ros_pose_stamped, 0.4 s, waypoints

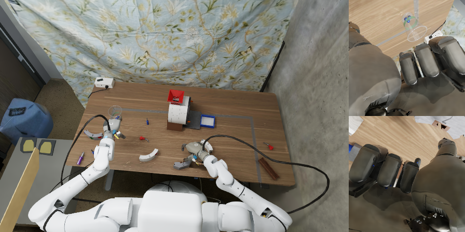R 396 -44 103, -2 28 -96, -98 -20 -4, 49, tips -42 -143 236, -38 -204 236, -9 -152 134, 12 -153 130, 32 -157 124. L 497 356 191, 24 10 -97, 90 36 26, 95, tips -66 118 226, -70 232 225, -23 155 128, -2 156 126, 18 164 119. Camera -106 5 1329, 54 2 -84, 6 -100 1
right_pose: {position: {x: 0.3962, y: -0.0444, z: 0.1027}, orientation: {x: -0.768, y: 0.625, z: 0.096, w: 0.105}}
right_gripper: {position: 0.0493}
right_thumb: {thumb_x: -0.0420, thumb_y: -0.1431, thumb_z: 0.2355}
right_index: {index_x: -0.0376, index_y: -0.2043, index_z: 0.2362}
right_middle: {middle_x: -0.0094, middle_y: -0.1517, middle_z: 0.1339}
right_ring: {ring_x: 0.0120, ring_y: -0.1533, ring_z: 0.1296}
right_little: {little_x: 0.0319, little_y: -0.1566, little_z: 0.1237}
left_pose: {position: {x: 0.4969, y: 0.3562, z: 0.1909}, orientation: {x: 0.555, y: 0.822, z: 0.108, w: 0.071}}
left_gripper: {position: 0.0950}
left_thumb: {thumb_x: -0.0660, thumb_y: 0.1176, thumb_z: 0.2262}
left_index: {index_x: -0.0696, index_y: 0.2319, index_z: 0.2253}
left_middle: {middle_x: -0.0230, middle_y: 0.1553, middle_z: 0.1275}
left_ring: {ring_x: -0.0020, ring_y: 0.1562, ring_z: 0.1259}
left_little: {little_x: 0.0184, little_y: 0.1642, little_z: 0.1195}

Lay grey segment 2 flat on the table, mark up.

right_pose: {position: {x: 0.3494, y: -0.0273, z: 0.0938}, orientation: {x: -0.811, y: 0.585, z: -0.010, w: 0.016}}
right_gripper: {position: 0.0564}
right_thumb: {thumb_x: -0.0430, thumb_y: -0.1413, thumb_z: 0.2356}
right_index: {index_x: -0.0384, index_y: -0.2068, index_z: 0.2364}
